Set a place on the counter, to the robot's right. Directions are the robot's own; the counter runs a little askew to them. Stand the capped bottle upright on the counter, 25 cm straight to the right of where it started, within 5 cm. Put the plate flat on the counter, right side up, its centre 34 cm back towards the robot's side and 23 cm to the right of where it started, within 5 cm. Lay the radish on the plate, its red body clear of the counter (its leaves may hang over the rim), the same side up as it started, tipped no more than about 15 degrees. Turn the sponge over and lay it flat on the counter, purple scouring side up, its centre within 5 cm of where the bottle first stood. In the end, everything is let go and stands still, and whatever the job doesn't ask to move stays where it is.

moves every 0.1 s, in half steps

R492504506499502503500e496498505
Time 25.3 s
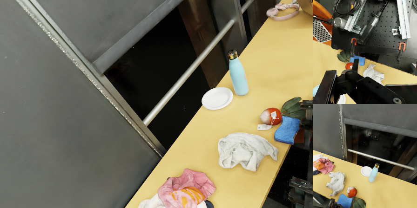C535 R542538303537592511458527413088e630464265

R471512522496508506500e481494519
R441528551494518514500e457488540
R407548586490532521500e428484566
R380574625489548523500e397482593
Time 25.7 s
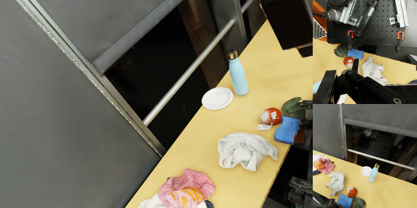C535 R536541309532595508452523415088e627463267

R363600662490562525500e368488615
R360630700495574525500e346502629
R399602649497556515500e377506597
R411618674502562513500e370522598
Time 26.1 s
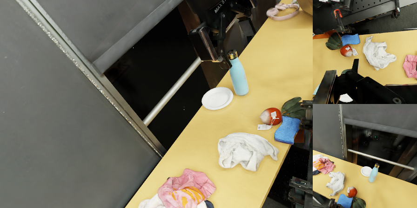C535 R518559339518598497424512436088e608462285

R424634707512570514500e364538599
R446656764524582517500e352556605
R470622704518562509500e384548580
R499630723527564504500e378564578
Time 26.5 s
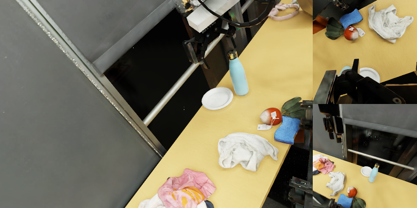C535 R514579373510599502406510467088e591468298

R519622740538564503500e377576572
R544614770551566503500e374590569
R540582700538548501500e402572550
R549568693539542498500e408578545
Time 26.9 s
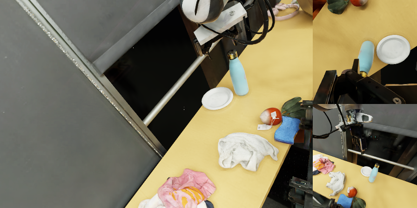C535 R522595408512597520401512498088e576478308

R550544681544536498500e415580537
R554526679546532499500e422580531
R550516654542526499500e432572526
R533510609530518498500e448556518
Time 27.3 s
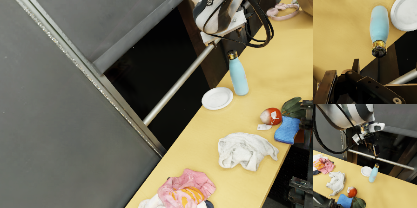C535 R531599433517591538402512515088e567487313

R510504560520510499500e466538508
R494502528511506499500
R488498508505504502500
R492498502
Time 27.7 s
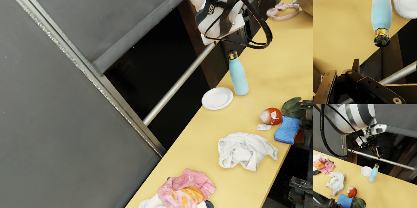C535 R532600439519589543402512518088e564491314

R496498502
hold
hold
hold
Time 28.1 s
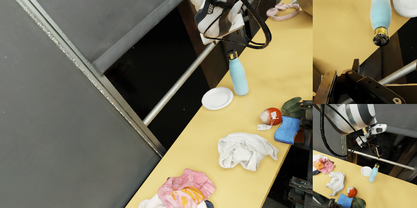C535 R532599439518588543403511519088e563491314

hold
hold
hold
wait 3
R502528504513498500500
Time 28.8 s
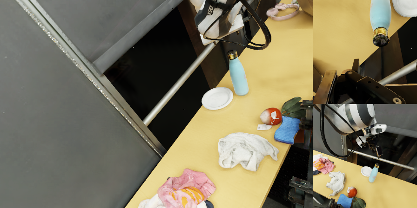C535 R532599439518588543403511520088e563491314

R506558508525496501500
R509564504526498498500
R516582501529498496500
R518586504534496496500
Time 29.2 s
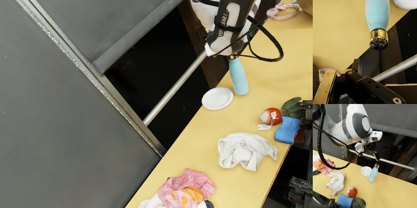C535 R531608441516582555402506520088e556499312

R516568505529496496500
R519574506531496495500
R518574509534496496500
R517564507529496496500
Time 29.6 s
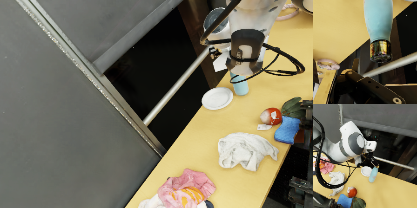C535 R532618442516573567402503520088e547510309

R517562511529496496500
R517554516525498496500
R516546519523498497500
R511536517519498497500
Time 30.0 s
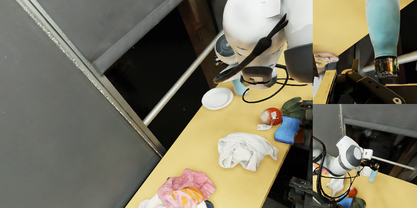C535 R535626444516563576402502519088e540526304

R506530521515498499500
R505524522513500498500
R505520522510500497500
R506518521508500498500
